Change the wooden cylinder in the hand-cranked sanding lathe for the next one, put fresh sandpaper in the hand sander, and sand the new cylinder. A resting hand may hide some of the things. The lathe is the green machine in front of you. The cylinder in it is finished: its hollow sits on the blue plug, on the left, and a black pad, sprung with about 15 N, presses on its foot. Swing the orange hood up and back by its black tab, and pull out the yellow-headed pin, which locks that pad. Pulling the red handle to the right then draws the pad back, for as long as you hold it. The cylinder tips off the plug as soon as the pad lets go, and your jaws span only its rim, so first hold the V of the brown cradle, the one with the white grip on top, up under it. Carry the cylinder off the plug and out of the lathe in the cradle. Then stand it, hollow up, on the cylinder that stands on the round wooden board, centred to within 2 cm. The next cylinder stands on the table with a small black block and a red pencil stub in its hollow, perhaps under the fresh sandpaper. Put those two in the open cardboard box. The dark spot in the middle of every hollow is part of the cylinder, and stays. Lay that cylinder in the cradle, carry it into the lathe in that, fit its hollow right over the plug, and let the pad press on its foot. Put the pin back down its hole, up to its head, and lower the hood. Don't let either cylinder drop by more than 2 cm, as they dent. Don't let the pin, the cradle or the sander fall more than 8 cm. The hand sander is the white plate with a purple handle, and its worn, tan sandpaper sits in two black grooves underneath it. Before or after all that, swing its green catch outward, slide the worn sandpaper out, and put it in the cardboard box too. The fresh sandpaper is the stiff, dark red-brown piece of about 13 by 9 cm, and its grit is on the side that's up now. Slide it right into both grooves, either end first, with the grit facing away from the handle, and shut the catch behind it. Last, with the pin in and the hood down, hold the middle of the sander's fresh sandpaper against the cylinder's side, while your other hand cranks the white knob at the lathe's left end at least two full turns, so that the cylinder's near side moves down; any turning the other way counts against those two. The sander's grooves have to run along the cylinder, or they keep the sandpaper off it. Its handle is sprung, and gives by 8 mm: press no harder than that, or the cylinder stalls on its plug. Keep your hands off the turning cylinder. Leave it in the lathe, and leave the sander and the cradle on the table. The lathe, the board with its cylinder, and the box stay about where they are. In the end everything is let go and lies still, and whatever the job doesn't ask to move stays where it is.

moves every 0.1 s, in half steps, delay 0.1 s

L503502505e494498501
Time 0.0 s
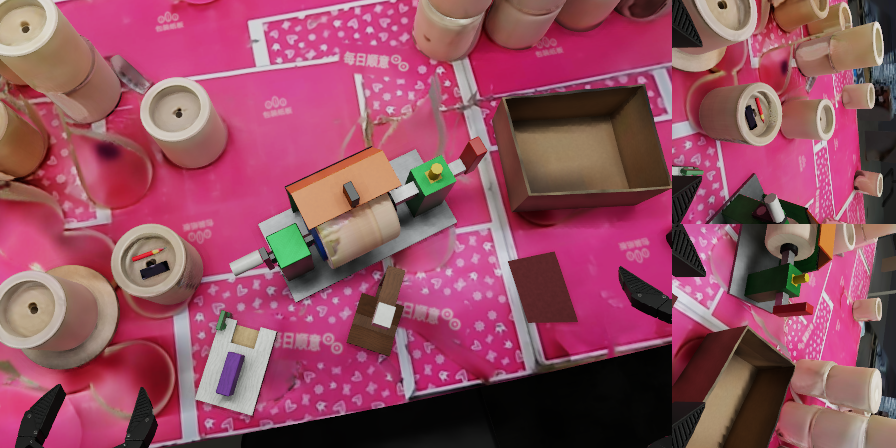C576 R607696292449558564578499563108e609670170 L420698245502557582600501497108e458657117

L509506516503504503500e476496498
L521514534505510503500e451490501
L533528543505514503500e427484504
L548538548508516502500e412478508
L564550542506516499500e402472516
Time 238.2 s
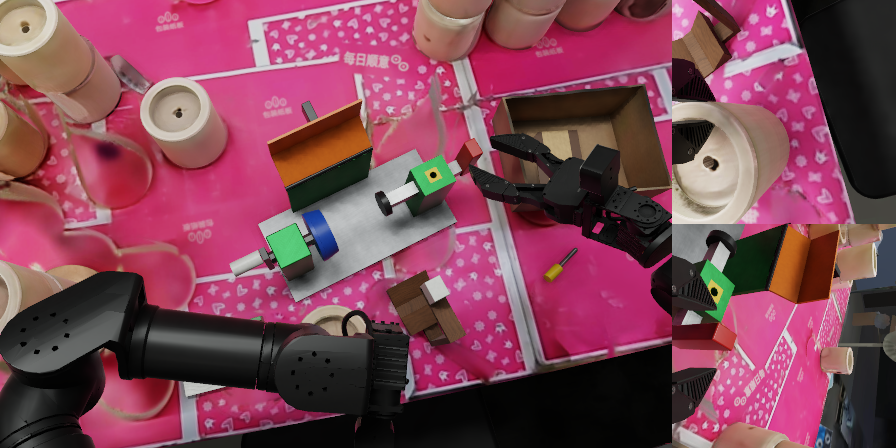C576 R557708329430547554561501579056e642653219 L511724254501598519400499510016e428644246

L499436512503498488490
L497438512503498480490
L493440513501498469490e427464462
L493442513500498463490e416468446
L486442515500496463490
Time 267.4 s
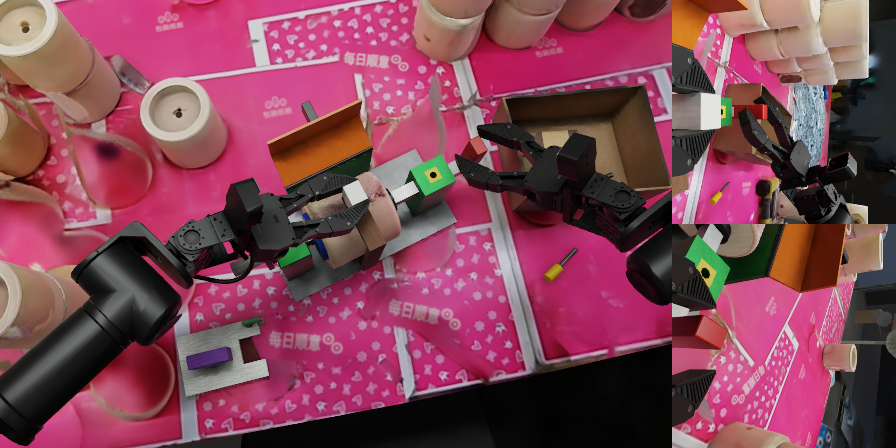C576 R553713336431547555562500579057e638658226 L509693309585532542544500410032e404653216

hold
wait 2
L500514500e504508499
L500542500e512520501
L499554498e514522501
L497544493e507514497
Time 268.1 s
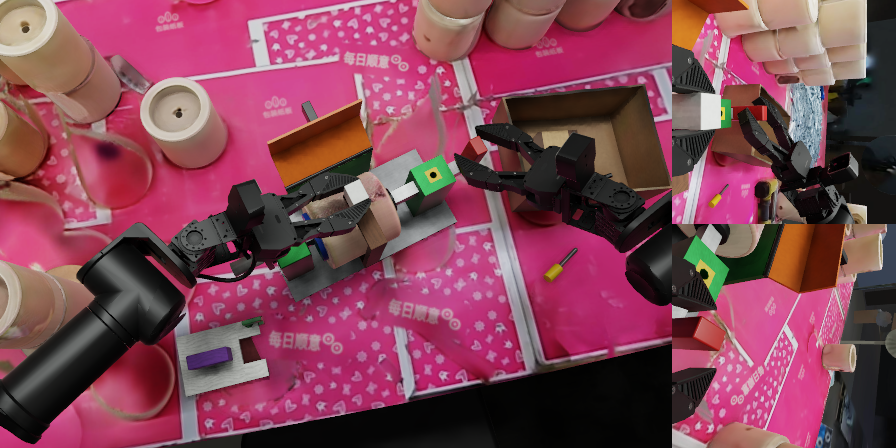C576 R552713336431547555562500579056e638658226 L509697309585531542544501410032e405655217

L497522493
L499510496
L497510497
L497510497
L497510497
L499510496
L499510496
L499508498
L499508498
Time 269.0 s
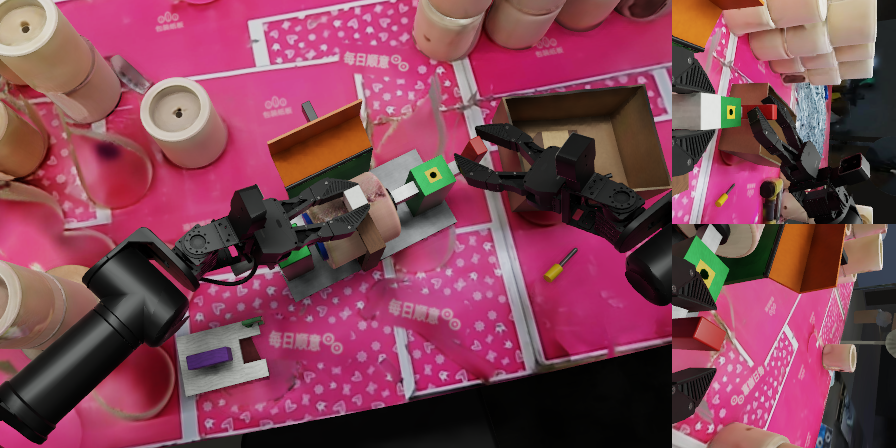C576 R552713336431547555562500579056e638658226 L509700309585532542544500410032e405656216

L499508498
L499506498
L499506498
L499506498
L499506498
L499504498
L499504498
L499504498
L499504498
L499504498
L499504498
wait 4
L504500491
L508500483
L518500465
L526500451
L533500436
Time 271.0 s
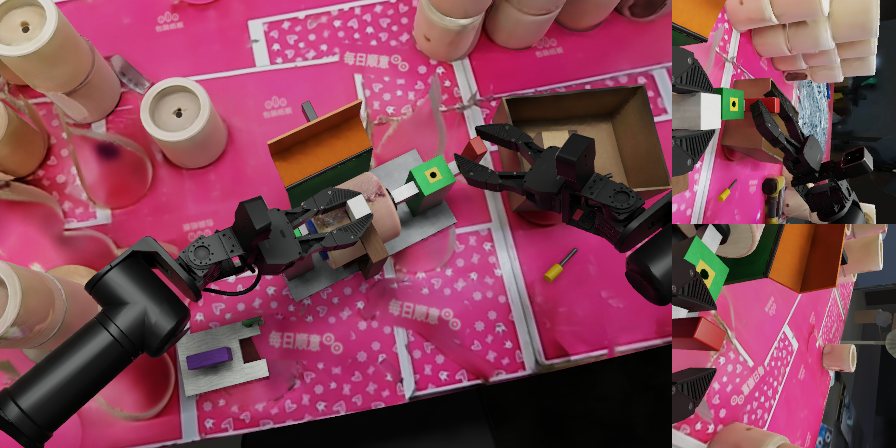C576 R552713336431547555562500579056e638658226 L512700302585532542545500410032e404656214

L536500432
L526498451
L526498451
L527498445
L530498441
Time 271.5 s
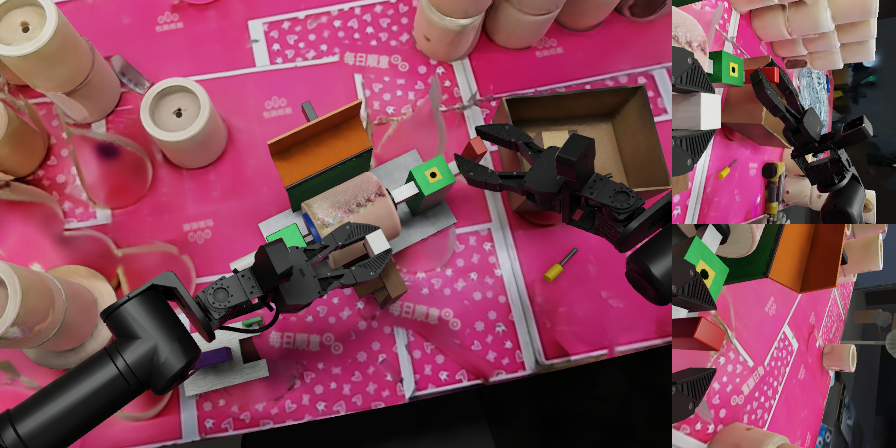C576 R552713336431547555562500579056e638658226 L518700290585532542545500411032e401656208

L516490440
L503482435500498498490
L479476440
L462468452500498498490
L460470470
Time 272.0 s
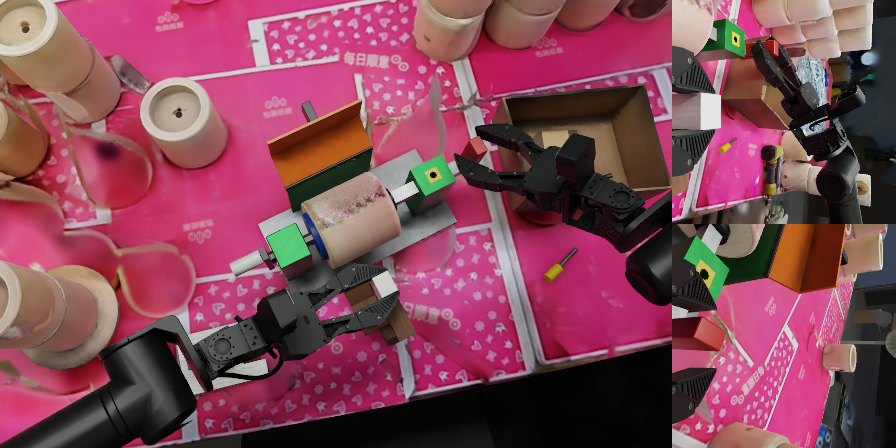C576 R552713336431547555562500579056e638658226 L518696275585532543545500411032e397652199

L459468472500496500490
L449464474
L442462474500496500490
L464474487
L464476486502496499490
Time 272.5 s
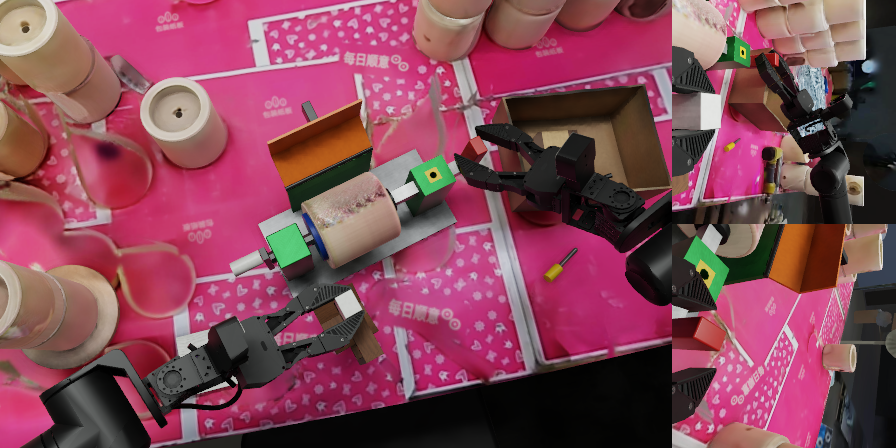C576 R552713336431547555562500579056e638658226 L505689268583533545548499412032e390640185

L451470480
L438472475500496500490
L464480486
L462482485500496500490
L447478479
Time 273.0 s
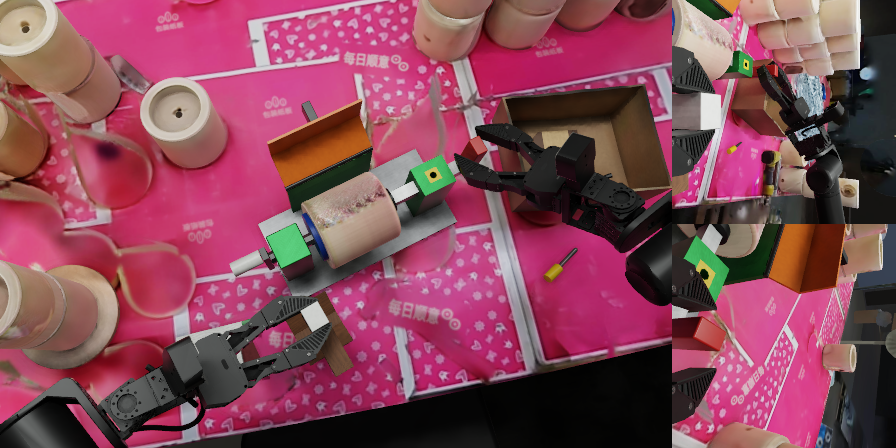C576 R552713336431547555562500579056e638658226 L494683263582532548550499414032e389629174

L433482478500494500490
L431486478500494500490
L430492475500494502490
L429494479500494502490
L458498488
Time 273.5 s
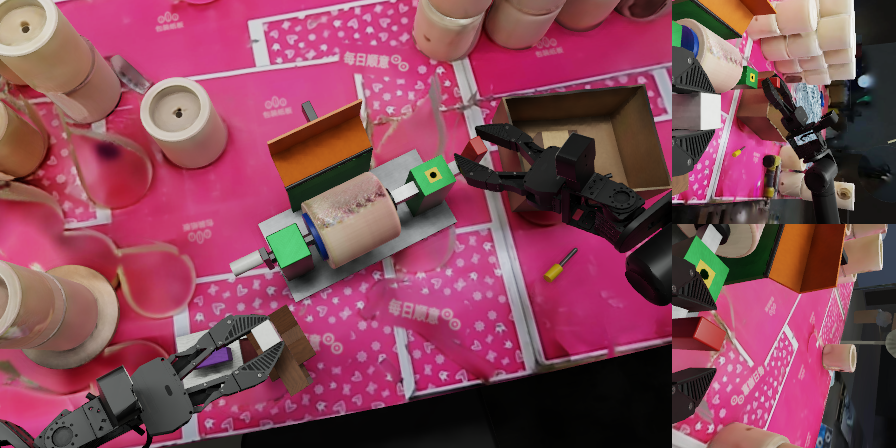C576 R552713336431547555562500579056e638658226 L478679257580532550553500415032e390619163

L455502490
L442498482500496498490
L424504482500492500490
L454504487
L452504487
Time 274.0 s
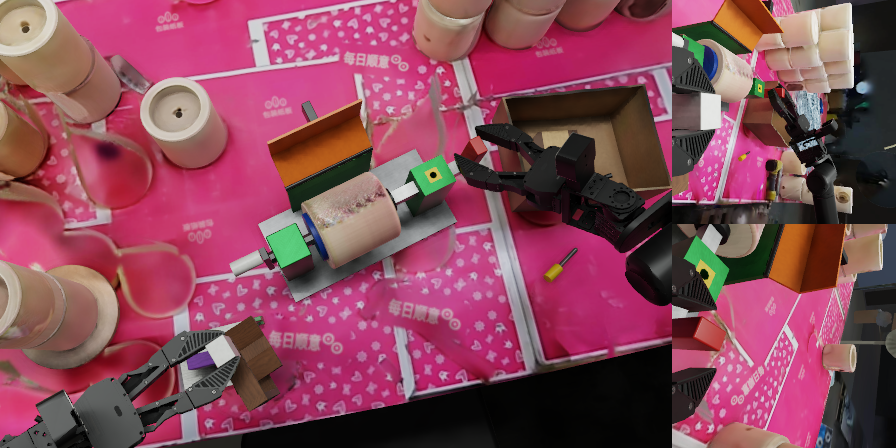C576 R552713336431547555562500579056e638658226 L464679252579532553556500417032e393612156

L441500482500496500490
L422506482500492502490
L452504487
L451504489
L441500482500496500490
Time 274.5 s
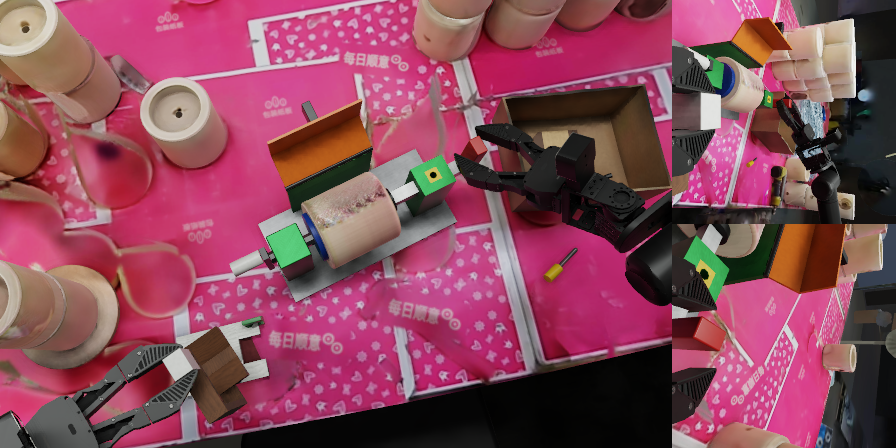C576 R552713336431547555562500579056e638658226 L452678248578531555557500418032e394609153

L423504480500494502490
L452504487
L451506489500496502490
L441504482500496500490
L424510480500492502490
